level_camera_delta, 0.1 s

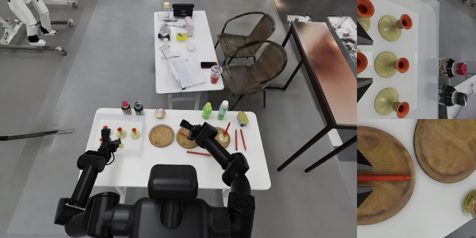R 101 1284 705, -29 89 36, 45 -21 87, 24. L -382 1232 637, 2 64 77, 100 1 -3, 48. Camera 1338, 2 84 55, 100 -2 0

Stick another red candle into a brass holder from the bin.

R493517506500500500499 L501515504500500500499
